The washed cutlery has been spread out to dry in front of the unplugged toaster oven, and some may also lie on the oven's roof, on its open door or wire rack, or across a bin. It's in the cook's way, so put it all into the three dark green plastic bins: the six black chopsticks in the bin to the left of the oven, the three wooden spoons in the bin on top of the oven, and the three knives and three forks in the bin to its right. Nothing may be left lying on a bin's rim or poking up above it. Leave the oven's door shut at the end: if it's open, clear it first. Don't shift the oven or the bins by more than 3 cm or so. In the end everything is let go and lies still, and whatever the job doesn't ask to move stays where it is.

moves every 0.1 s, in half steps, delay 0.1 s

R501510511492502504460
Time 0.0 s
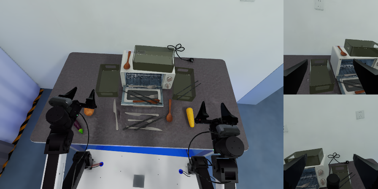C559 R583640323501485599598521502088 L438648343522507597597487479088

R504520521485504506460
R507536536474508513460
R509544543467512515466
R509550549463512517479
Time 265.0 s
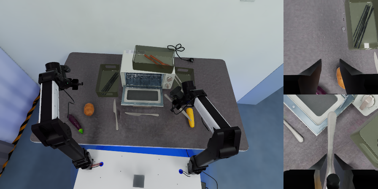C559 R561709360477592532576497565012 L403689374504588548600498496034

R559480548507528504490
R559480548507528504490
R557480554507526504490
R554480557507526504490
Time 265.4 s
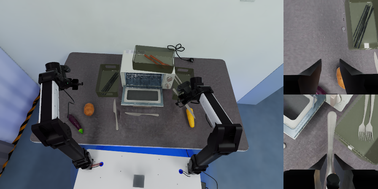C559 R572707368482591537586497550012 L403689374504588548600498496034

R543482564507520504490
R537484569506516502490
R526488573503510503490
R520490573
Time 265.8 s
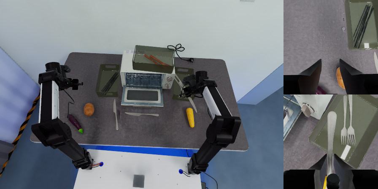C559 R581705381486590541592497538012 L403689374504588548600498496034

R516490572
R514488571
R511488571
R510490570500500503490
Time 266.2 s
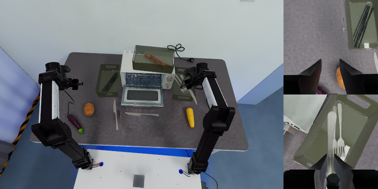C559 R585705396487590541593497537012 L403689374504588548600498496034

R506500569
R503506569
R496522561496500505490
R493536553495500506490
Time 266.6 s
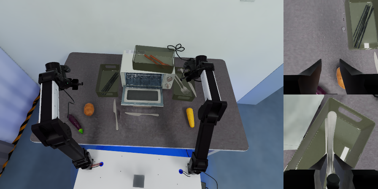C559 R586707410487590541593497536012 L403689374504588548600498496034

R488554534493500505490
R485566519492498504490
R488560511492498504490
R492550509
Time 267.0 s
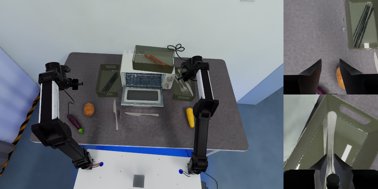C559 R585718414485592536593501536012 L403689374504588548600498496034

R495538503497500503490
R496516507
R497506510503498503490
R498516506
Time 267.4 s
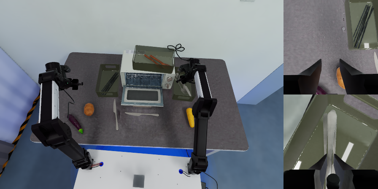C559 R584725414485593533593502536012 L403689374504588548600498496034

R496520505499498502490
R496516505
R496510505499498502490
R496512505
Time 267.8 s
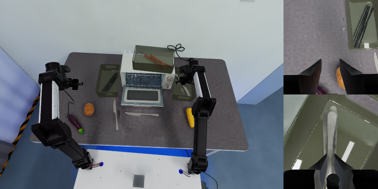C559 R584729414485594531593503536012 L403689374504588548600498496034

R497514503
R497514503499498502490
R497510503
R497510500
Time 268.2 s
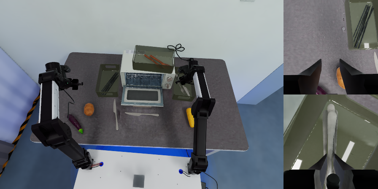C559 R584730414485594531593503536012 L403689374504588548600498496034

R498508499
R498508499
R497508500
R498508499
R498508499
R498508499
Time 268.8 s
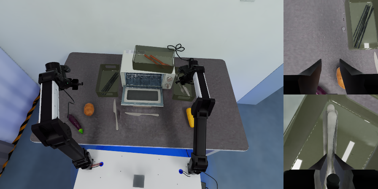C559 R584730414485594531593503536012 L403689374504588548600498496034

R498508499
R498508499
R498508499
R498508499
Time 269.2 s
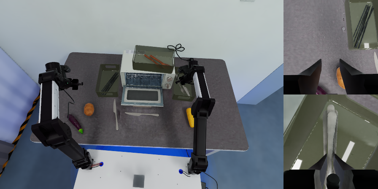C559 R584730414485594531593504536012 L403689374504588548600498496034

R498508499
R498508499499498502519
R498508499499498502519
R498508499499498502515
R497504500
